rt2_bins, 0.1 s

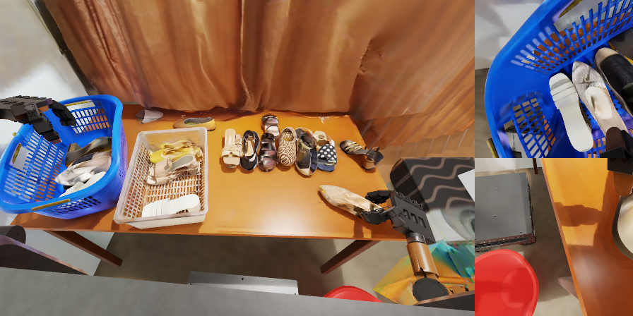R 486 -466 46, 17 53 -83, -63 71 32, 39, tips -91 -71 151, -114 -135 145, -83 -143 142, -37 -90 42, -19 -109 35. L 594 719 270, -23 -19 -95, 74 60 -30, 104, tips -94 61 159, -143 172 147, -118 192 145, -37 90 43, -18 109 35. Base. Head 4 50. Camera 95 3 797, 64 6 -77, 8 -100 -1

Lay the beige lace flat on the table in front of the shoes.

0 128 128 124 128 128 128 195 128 128 128 128 128 128 128 128 128 128 128 128 128 128 128 121 129 113 127 123 128 80 128 128 128 128 128 128 128 128 128 128 128 128 128 128 128 128 128 128 128 128
